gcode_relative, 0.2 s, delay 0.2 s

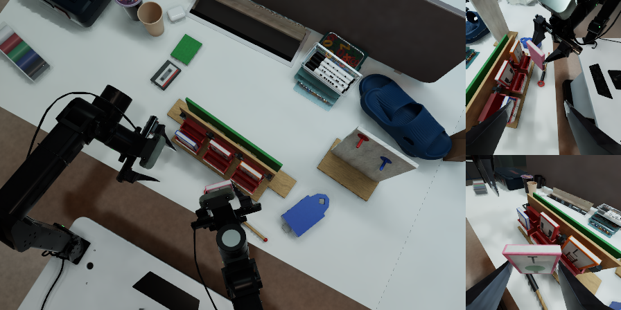R 325 6 159, 66 61 -45, 70 -71 8, 63. L 313 156 199, 3 -79 -61, -100 -5 1, 82. Camera 248 -73 1126, 17 10 -98, 48 -87 0

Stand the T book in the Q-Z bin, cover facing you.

T1 G91 G1 X6.8 Y-6.0 Z-3.3 A0.3 B-1.1 C-7.8 S50.8
T2 G91 G1 X0.0 Y0.0 Z0.0 A0.0 B0.0 C0.0 S82.9
